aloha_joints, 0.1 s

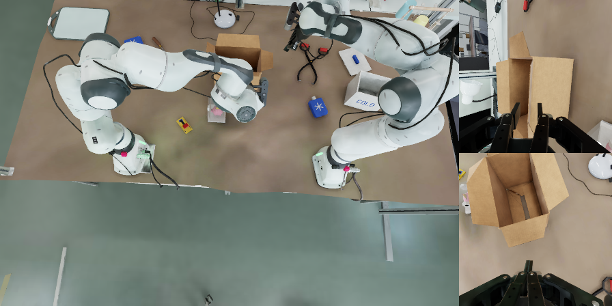R joints 6 -8 20 -130 24 130 -64, 457 -239 272, 2 31 -95, 97 -23 -5, 0. L joints -68 17 -11 -114 68 119 -32, 306 -48 235, 79 1 -61, -61 -4 -79, 31. Camera -317 -10 1201, 26 1 -97, 6 -100 1
[-1.194, 0.298, -0.184, -1.996, 1.181, 2.076, -0.563, 0.35, 0.107, -0.137, 0.344, -2.275, 0.418, 2.265, -1.118, 0.00]

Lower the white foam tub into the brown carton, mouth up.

[-1.195, 0.221, -0.189, -2.058, 1.134, 2.075, -0.647, 0.35, 0.061, -0.250, 0.322, -2.362, 0.379, 2.213, -0.971, 0.45]
